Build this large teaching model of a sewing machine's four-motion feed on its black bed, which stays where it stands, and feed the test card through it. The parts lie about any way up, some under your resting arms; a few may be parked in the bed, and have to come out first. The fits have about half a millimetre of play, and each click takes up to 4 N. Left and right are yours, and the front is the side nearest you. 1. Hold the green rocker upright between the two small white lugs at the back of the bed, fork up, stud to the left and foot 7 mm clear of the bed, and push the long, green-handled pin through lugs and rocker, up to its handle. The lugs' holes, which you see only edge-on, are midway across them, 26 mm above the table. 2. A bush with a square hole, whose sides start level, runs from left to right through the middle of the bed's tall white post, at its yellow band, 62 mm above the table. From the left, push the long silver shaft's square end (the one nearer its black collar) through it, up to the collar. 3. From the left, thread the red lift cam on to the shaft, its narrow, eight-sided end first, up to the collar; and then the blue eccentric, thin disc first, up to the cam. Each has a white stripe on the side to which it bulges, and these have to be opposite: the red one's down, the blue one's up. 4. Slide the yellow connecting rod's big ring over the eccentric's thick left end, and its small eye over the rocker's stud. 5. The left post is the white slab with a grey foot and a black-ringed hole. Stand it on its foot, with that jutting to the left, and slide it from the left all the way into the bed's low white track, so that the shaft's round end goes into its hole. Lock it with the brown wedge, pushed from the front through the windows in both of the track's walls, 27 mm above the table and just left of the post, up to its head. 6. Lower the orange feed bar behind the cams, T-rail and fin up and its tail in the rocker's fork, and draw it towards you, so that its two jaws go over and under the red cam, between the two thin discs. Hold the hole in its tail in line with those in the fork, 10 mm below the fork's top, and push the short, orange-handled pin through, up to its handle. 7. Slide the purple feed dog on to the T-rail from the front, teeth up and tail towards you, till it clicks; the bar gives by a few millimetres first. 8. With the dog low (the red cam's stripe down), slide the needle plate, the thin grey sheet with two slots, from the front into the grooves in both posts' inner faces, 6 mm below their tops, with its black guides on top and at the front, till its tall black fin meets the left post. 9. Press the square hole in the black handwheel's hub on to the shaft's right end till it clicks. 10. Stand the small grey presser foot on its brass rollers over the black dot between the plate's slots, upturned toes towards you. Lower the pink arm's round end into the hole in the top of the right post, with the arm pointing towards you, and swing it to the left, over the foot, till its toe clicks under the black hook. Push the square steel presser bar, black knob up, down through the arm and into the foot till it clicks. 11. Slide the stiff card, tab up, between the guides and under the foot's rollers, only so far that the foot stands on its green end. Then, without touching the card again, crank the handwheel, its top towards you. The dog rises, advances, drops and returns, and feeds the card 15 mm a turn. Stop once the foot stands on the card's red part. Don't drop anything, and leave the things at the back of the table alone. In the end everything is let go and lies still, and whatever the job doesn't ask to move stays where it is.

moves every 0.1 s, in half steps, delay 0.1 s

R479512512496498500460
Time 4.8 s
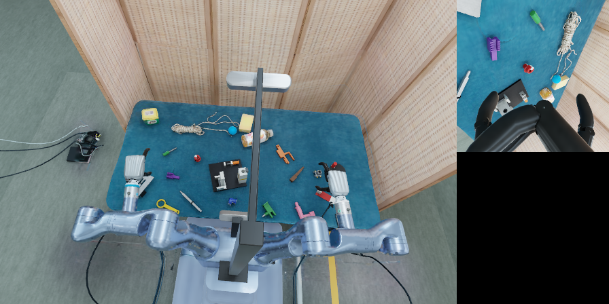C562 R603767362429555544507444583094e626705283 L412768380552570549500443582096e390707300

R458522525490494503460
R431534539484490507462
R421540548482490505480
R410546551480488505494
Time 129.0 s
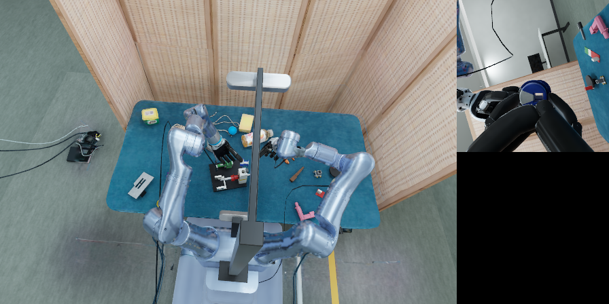C562 R532741374415553504538556574042e593677335 L516752373593502464509596528035e472666345

R476484496529456460500
R472488496527456460500
R474494496523460464500
R474496496522466470500
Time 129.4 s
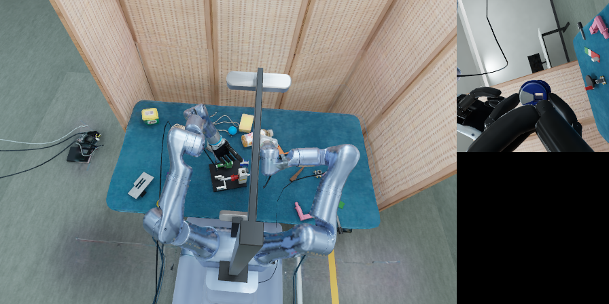C562 R527738373435576492523530593042e581671338 L516752373593502464509596528035e472666345

R478508498516474477500
R476516496513480483500e454494505
R482520495505490492500e466498505
R484518497
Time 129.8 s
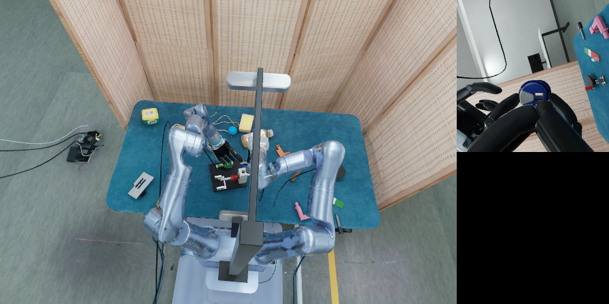C562 R522740373448585491511517598042e572670340 L516752373593502464509596528035e472666345

R492512501
R496504500
hold
hold
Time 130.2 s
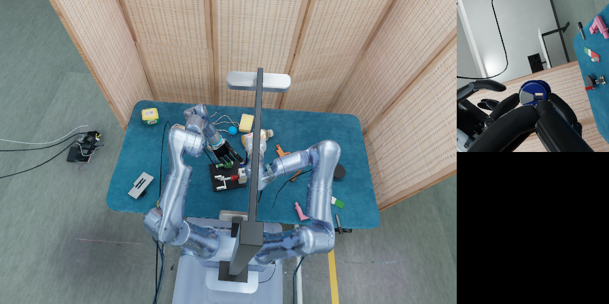C562 R521741373449586491510517598042e570670340 L516752373593502464509596528035e472666345

R496506498
R494510498
R494512498
R496510498
R496510498
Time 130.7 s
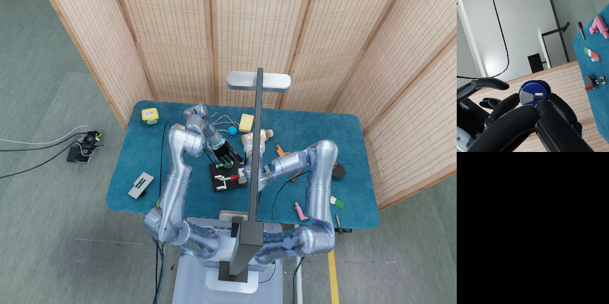C562 R520743372449585490510517598042e568671341 L516752373593502464509596528035e472666345

R494510498
R494508498
R496508500
R496512500
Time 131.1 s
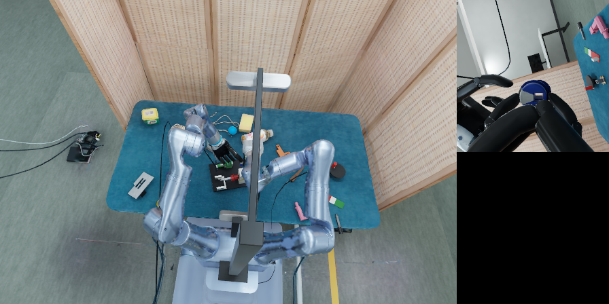C562 R518745372449585490510517598042e567673341 L516752373593502464509596528035e472666345

R494512498
R494510498
R494510500
R494510500
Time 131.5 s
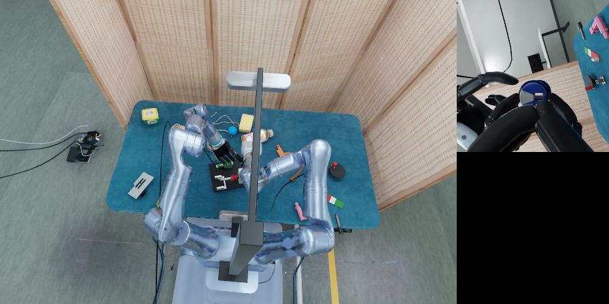C562 R517747372449585490510517598042e565674342 L516752373593502464509596528035e472666345

R494510498
R494512498
R496512500
R496508500
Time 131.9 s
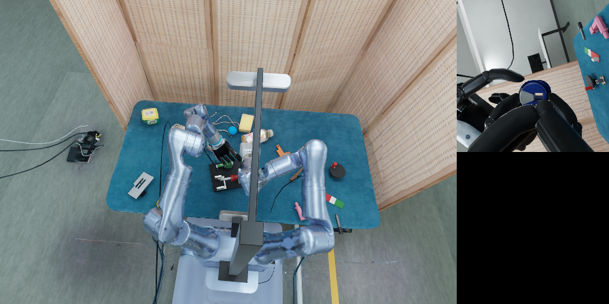C562 R516750371449585490510517598042e563676343 L516752373593502464509596528035e472666345

R494508500
R496506500
hold
R500500500502502500460
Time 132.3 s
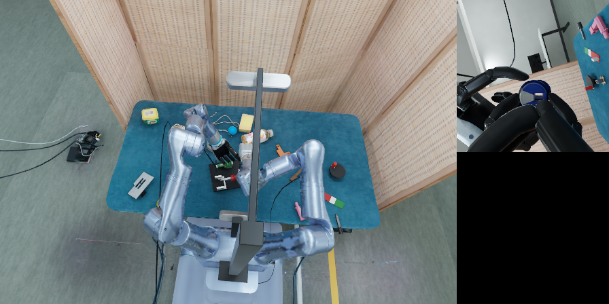C562 R515751371449585490510517598042e562677343 L516752373593502464509596528035e472666345

R500500500502502500460
R500500500500500500471
R500500500500500500471
R500500500500500500472
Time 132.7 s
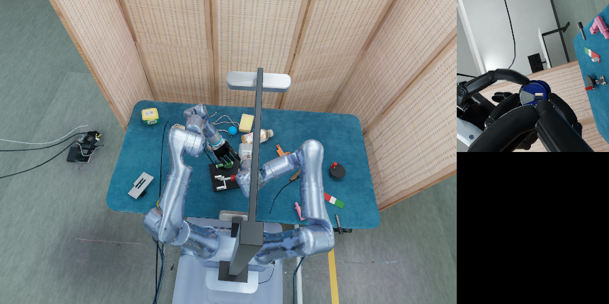C562 R515751371449586491511516598032e562677343 L516751372593502464509596528035e472666345

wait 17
L498500500500500500514
L498500500500500500512
L500500500500500500509
L500500498
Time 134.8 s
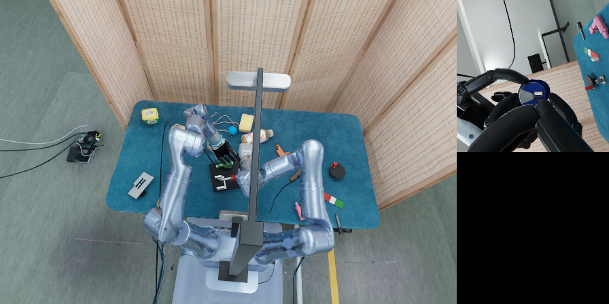C562 R515751371449586491511516598032e562677343 L516752373593502464509596528037e472666345

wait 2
L492502501
L482502503
L467506509
L455508511
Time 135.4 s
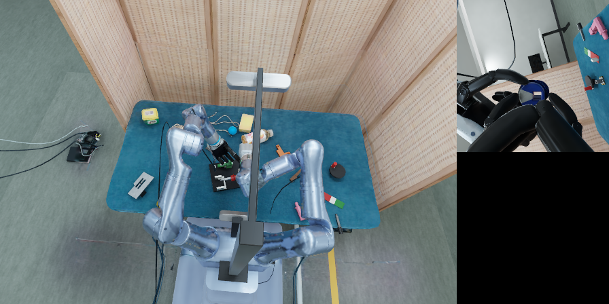C562 R515751371449586491511516598032e562677343 L513752373593502464509596528037e471666346

L449508512
L449506514
L463506511
L477504508
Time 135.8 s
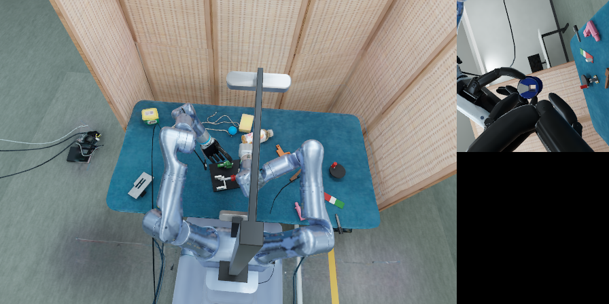C562 R515751371449586491511516598032e562677343 L503754375593502464509596528037e466668348

L490500503
L496498502
hold
hold
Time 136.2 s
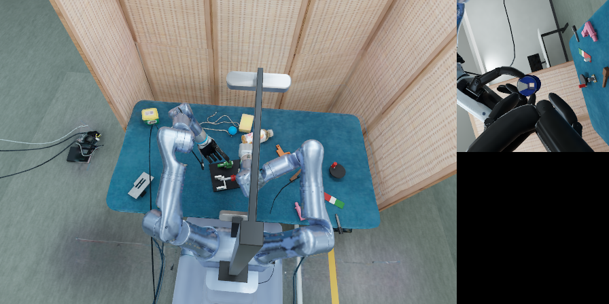C562 R515751371449586491511516598032e561677343 L501755376593502464509596528037e464667349

hold
R484522499496496500490 L470500502510504505500
R468546500492494499490 L442502502521508510500
R452572498486490497490 L410502505531508518500
R442586496484486497490 L392502506540510521500
R433594495482486499490 L380506511548510522500
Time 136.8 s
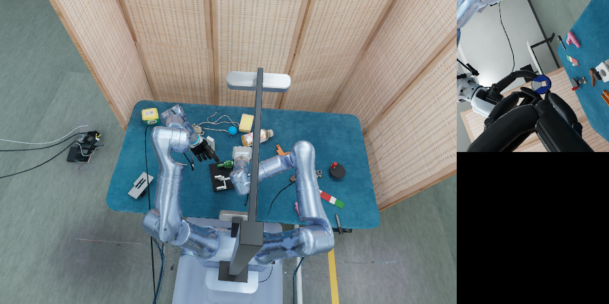C562 R508762372451585483506523597032e557683344 L487755376590517459503590544037e460659344

R432596497482486499490 L381508515552510522500e425430441
R432598497482486499490 L383510519558506522500e395440436
R431598495482486499490 L385510521562508519500
R435594495482486497490 L389510522561504517500
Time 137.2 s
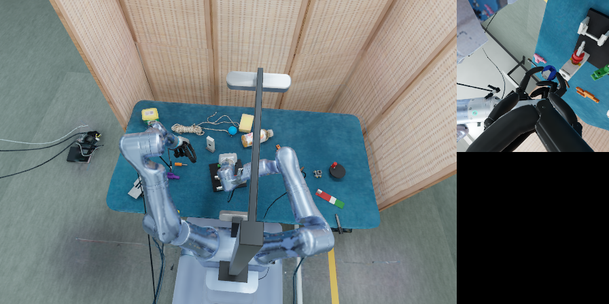C562 R494781372454583467497535593032e547696344 L462758378579547462497566575038e444647332

R437592495482486497490 L392508528563500517500
R445582494484488499490 L382510527572502521500e308580402
R453572493486490501490 L362506534586506530500e319606393
R472556496488492501490 L355496545605508532500e329638383
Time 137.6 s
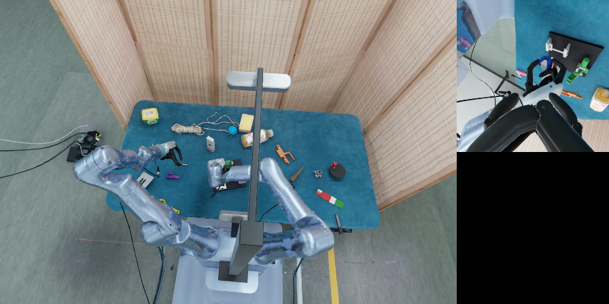C562 R483799372460579454489546588032e536707339 L446765378574562474494544589038e415654322

R488548497490494501490e477520482 L360484553617508529500e339672366
R504526502e496502496 L379472547622508523500e363698354
R514506501 L394468536620506519500e397712351
R512500503 L413474517606502518500e436704366
